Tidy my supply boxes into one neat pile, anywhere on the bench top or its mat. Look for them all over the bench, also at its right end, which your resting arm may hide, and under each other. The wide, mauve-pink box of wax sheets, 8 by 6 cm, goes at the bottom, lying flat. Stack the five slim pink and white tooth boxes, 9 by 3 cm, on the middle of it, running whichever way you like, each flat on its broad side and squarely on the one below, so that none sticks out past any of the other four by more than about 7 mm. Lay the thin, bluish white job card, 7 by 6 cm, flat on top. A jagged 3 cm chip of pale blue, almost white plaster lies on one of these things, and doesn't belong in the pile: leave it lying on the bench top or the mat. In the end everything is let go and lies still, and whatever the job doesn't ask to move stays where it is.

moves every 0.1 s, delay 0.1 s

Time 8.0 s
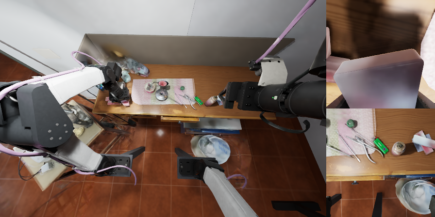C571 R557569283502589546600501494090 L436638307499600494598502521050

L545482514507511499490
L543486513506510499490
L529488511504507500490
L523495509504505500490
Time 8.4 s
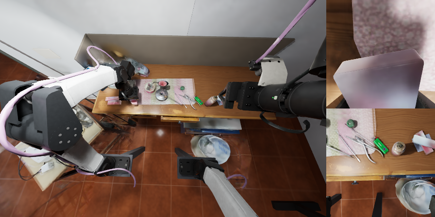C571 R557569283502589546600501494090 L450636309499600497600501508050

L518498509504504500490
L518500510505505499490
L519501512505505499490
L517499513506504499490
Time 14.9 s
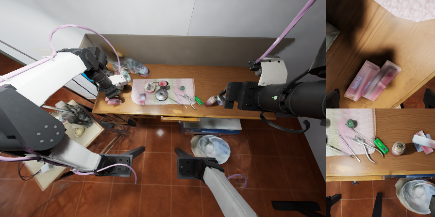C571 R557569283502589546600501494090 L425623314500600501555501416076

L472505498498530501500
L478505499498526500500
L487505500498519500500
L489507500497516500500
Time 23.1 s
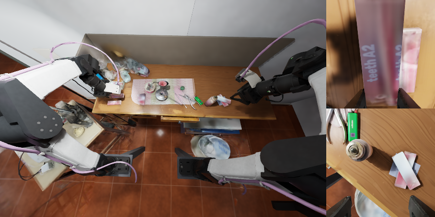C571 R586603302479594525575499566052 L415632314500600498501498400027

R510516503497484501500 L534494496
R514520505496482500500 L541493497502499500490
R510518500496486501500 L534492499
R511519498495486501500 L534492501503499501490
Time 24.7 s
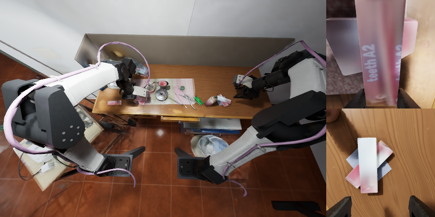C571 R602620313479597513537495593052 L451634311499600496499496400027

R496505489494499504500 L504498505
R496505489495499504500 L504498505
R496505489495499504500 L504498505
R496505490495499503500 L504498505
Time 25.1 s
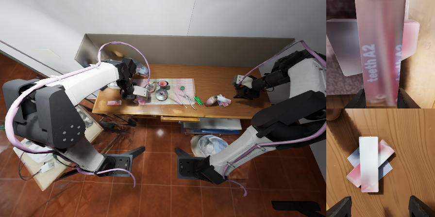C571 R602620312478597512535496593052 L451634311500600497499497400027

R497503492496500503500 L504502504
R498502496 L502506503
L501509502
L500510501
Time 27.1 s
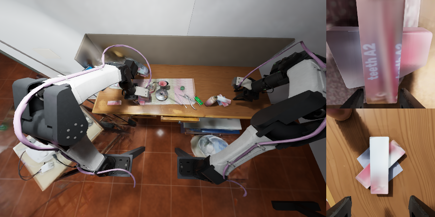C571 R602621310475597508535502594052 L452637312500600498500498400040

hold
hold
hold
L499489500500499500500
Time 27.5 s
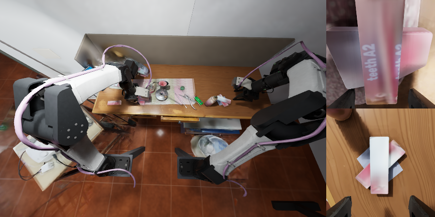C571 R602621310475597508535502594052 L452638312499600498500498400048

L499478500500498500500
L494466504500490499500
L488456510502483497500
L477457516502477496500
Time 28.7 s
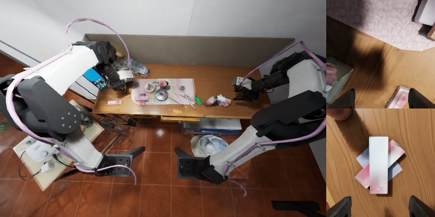C571 R602621310475597508535501594052 L433624325503600502547500411048

R492521501 L472493518501479495500
R491520500 L479494515501483495500
R490518501 L479495515502483495500
R492511506503500498500 L480495512501484495500
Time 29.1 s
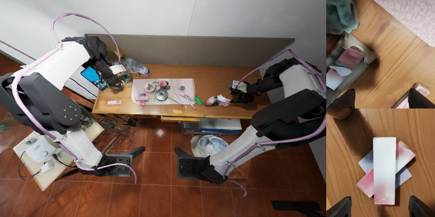C571 R601628308474596506536504593052 L425623331504600505562501422048

R490512506503500498500 L479493515502484495500
R491504506503500498500 L486494511502488496500
R494501507504500497500 L487495508501489496500
R496500507504500497500 L490495507501490496500
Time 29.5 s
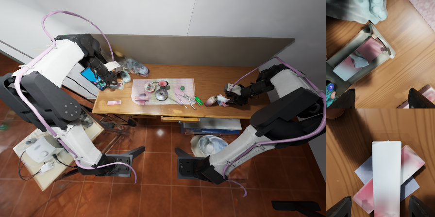C571 R599635309474596506536505593052 L418623335505600507572501431048

R495501504503499498500 L489495509502491496500
R495500504503499498500 L491495508502492496500
R495500504 L490495507501492497500
R495500503 L491495507501493497500
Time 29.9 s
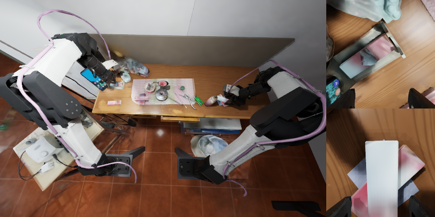C571 R599638309475596507537503593052 L416623337506600508578501437048

R495500503 L492495507501493497500
R494502503 L491496505501494497500
R493501502 L493496504501495497500
R493499501 L495496503501496497500
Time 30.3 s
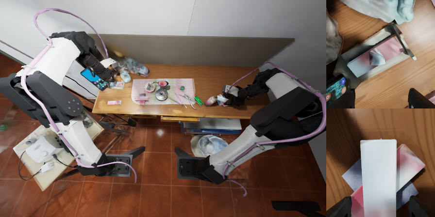C571 R600640310476597508537501593052 L414623338506599509581501441048

R493497501 L498495502501498497500
R493497501 L499495502502499497500
R493497501 L499495502502499498500
R493497501 L499495502502499498500
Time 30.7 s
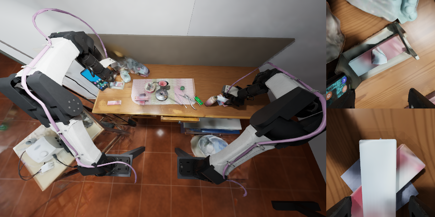C571 R600640310476597509537501593052 L413623339506599508582500443048

R493497501 L498496502
R494497501 L498496502
R496497500 L499496502
R499497500 L500496502
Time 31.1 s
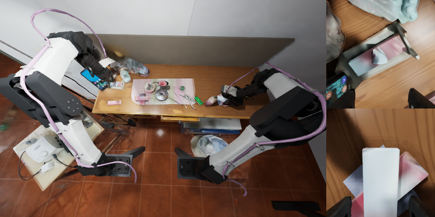C571 R598640310476597508536501593052 L413623339508599509582499443048

R501497500 L501496502
R503496501 L501496502
R503496501 L500496502
R503496501 L500496502
R502496501 L500496502
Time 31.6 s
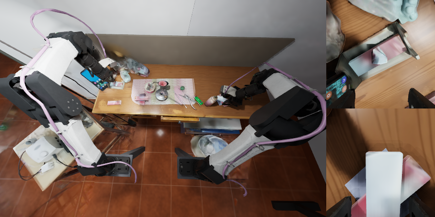C571 R597640310475597508536502593052 L413623339508599509582499443048

R502497501 L500497501
R501498501 L500497501
L499498501
L500498500
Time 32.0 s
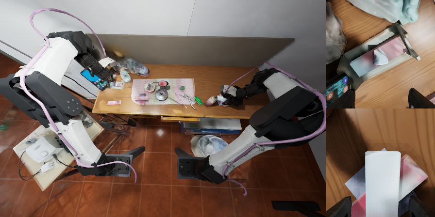C571 R598640310476597508536501593052 L412623339508599510582499443048

L500498500
L500498500
L499498500
L499498500
L500498500
L500498500
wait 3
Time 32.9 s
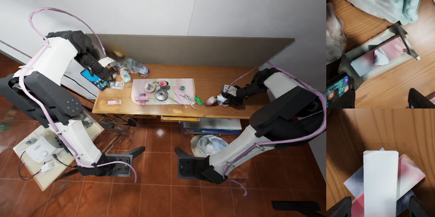C571 R598639310476597509536500593052 L412622339508599510582499443048

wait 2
R500501499499500501495
R500501499499500501495
R500501499499500501492
R498504497499500501492
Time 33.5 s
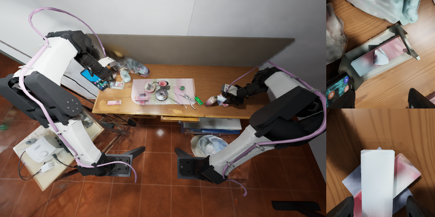C571 R598639311476597509536500593046 L412622339508599510582499443048

R498504497499500501492
R498504497499500501492
R498504497499500501492
R498504497499500501492
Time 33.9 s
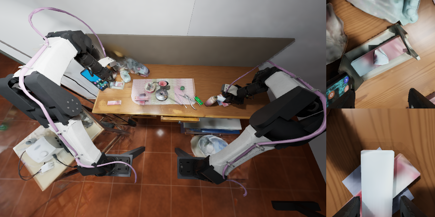C571 R598638311476597509536500593035 L412622339508599510582499443048

R499504497499500501492
R499503498499500500492
R500502499499500500492
R500502499499500500495
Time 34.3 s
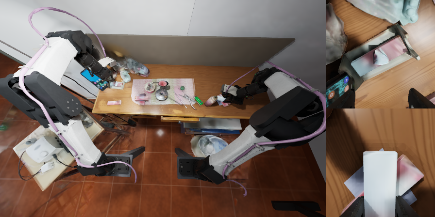C571 R598639310476597509536500593027 L412622339508599510582499443048

R500502499499500500495
R500502499499500500506
R500502499
R500502499
R500502499
R500502499
R500502499
R500491499
R500480499
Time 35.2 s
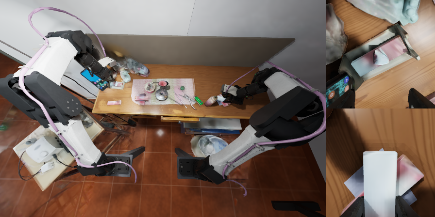C571 R598639310475597509536501593027 L412622339508599510582499443048

R500465500500499500500
R501453503501498499500
R500445503502497498500
R498456501501497499500
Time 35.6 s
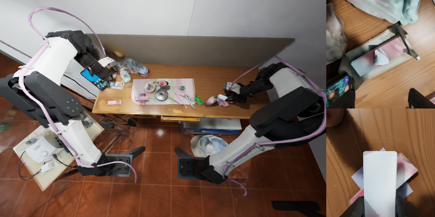C571 R598632311475596508536502593027 L412622339508599510582499443048

R488460503501496499500
R479460507500496499500
R471455513501495499500
R477461512502496498500
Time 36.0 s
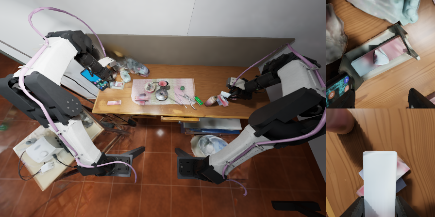C571 R595623312474596506533503594027 L412622339508599510582499443048

R473472512502497498500
R469483512
R463484517502498499500
R468484516503498498500
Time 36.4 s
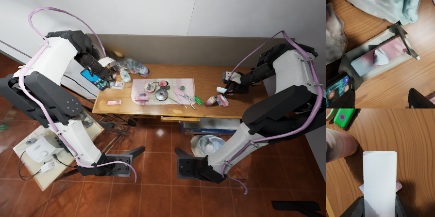C571 R586619316473596504529504596027 L412622339508599510582499443048

R468483517504498498500
R468484518505499498500
R464485520505499498500
R470485518506499498500
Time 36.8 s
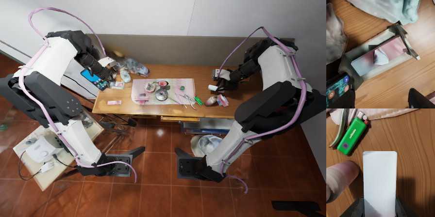C571 R575619320473596501526506596027 L412622339508599510583499443048

R467485516506499498500
R465485513507499498500
R460485512507499498500
R467483513508499498500
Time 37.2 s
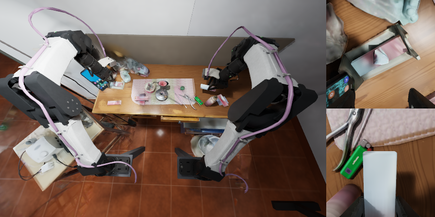C571 R563620322473596498523508597027 L412622339508599510583499443048

R467483511509499498500
R466484506508500498500
R461485501508499499500
R468484505509499499500
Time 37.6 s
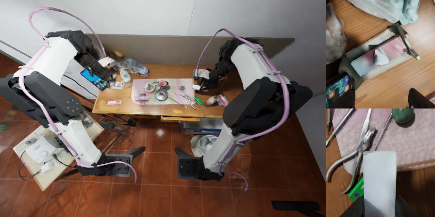C571 R551620321474597497520509598027 L412622339508599510583499443048

R466484505509499499500
R466485505509499499500
R460487501508499499500
R467486503509499499500
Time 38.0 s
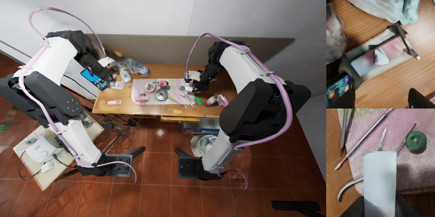C571 R540620319475597496518508598027 L412622339508599510583499443048

R466485504509499500500
R466486504509500500500
R461486502509499500500
R466486502508499500500
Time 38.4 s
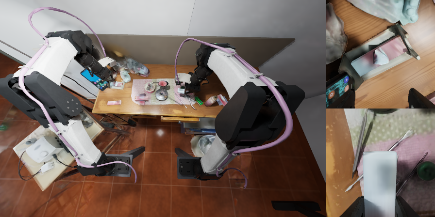C571 R529621316475597496515508599027 L412622339508599510583499443048

R465486502509499500500
R465486503509500500500
R460487500508499500500
R466486503508499501500
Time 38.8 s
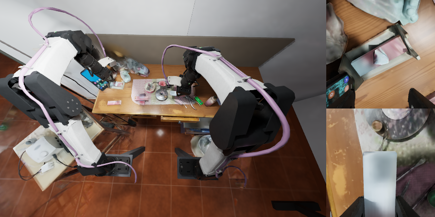C571 R517621313476597495512508599027 L412622339508599510583499443048

R464487502508499501500
R464487502508500501500
R459487500508499501500
R465486502509499502500
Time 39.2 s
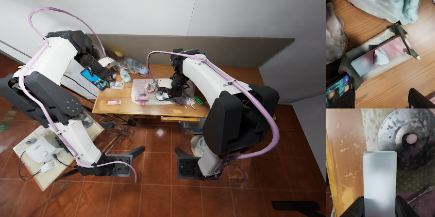C571 R506622310477597495509508599027 L412622339508599510583499443048

R464486501508499502500
R463487501508500502500
R458487501508500502500
R463487503508499502500
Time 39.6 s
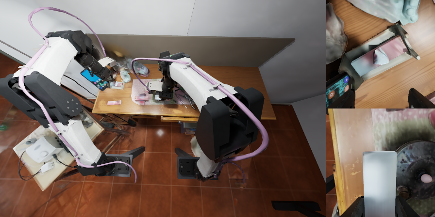C571 R495623306477597494506507600027 L412622339508599510583499443048

R461487504508499503500 L501513501
R460488506508500503500 L502527503500502500500
R456490506508500503500 L503538504
R461494506507499502500 L502535505500503500500
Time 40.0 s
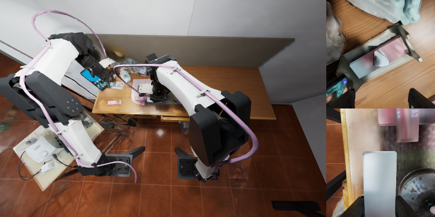C571 R484621303477597496504505600027 L412625339508599510583499444048

R464497505506499502500 L501532506
R470497507505500502500 L501531505
R473495508506500502500 L501533502
R474494508506500503500 L502532500
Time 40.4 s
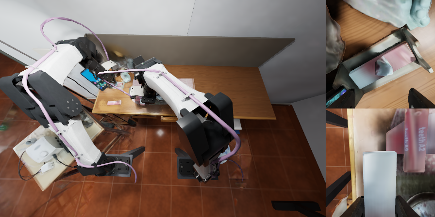C571 R474622301478597496501505600027 L412629340507599512582501443048

R477494506505500502500 L502530499
R480494508505500503500 L502528499
R482494508505500502500 L502526498497501499500
R484494507505500502500 L502526498497501499500
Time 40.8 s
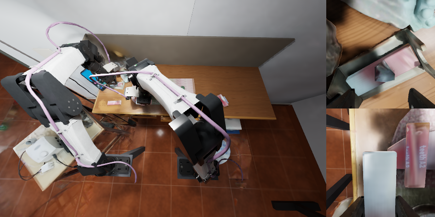C571 R469622300477597496501504600027 L412633341507599512582501443048

R483494507505500502500 L502526497497501499500
R483494506504500502500 L502527496497501499500
R485495506504500502500 L502526496497501499500
R489495507504500502500 L503523497497501499500
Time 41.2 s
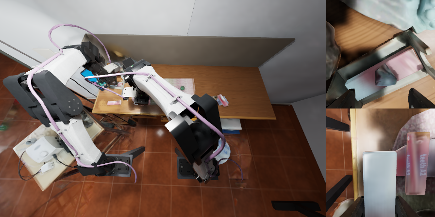C571 R466622300477597497501503600027 L412635341507599512582501443048

R492494507504500502500 L502521497497501499500
R493494508504500502500 L502520497497501499500
R493494508504500502500 L502520496496501499500
R492494508504500502500 L502520496496501499500
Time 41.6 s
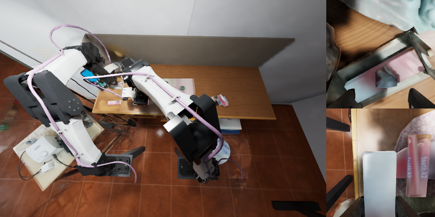C571 R466622300477597497501504600027 L412635341507599513582501443048

R493495507504500502500 L502518496497501499500
R494497505503499502500 L502510497
R497499503 L502502500
R498499503 L502499501
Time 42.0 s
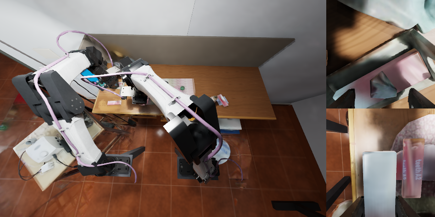C571 R465621301477597499501502600027 L412640340508599509582499442048

R498499502
hold
hold
hold
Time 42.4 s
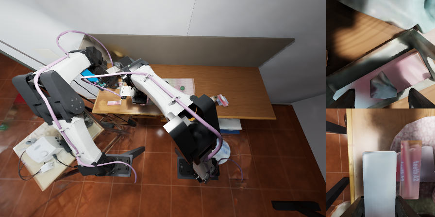C571 R464621301476597500501501600027 L412640340508599509582499442048

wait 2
L501498500500500500495
L501497500500500500495
L501497499500500500492
L501497499499500500492
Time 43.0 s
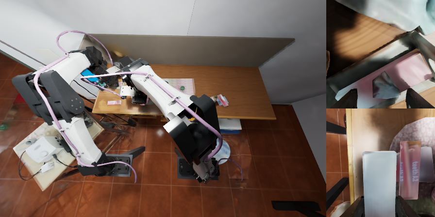C571 R464621301476597500501500600027 L412640340508599510582500442043

L501497499499500500492
L502497498499500499492
L502497497499500499492
L502497498499500500492
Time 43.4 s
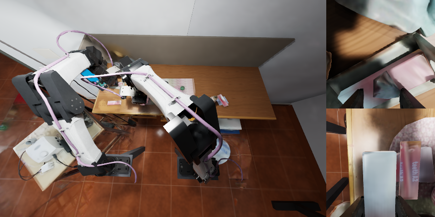C571 R464621301476597500500500600027 L412640341508599511582500442031

R498505513 L501490497499500500492
R495511527 L501483496499500500492
R496512526 L500482497499500500492
R502521520 L496470493501500500492
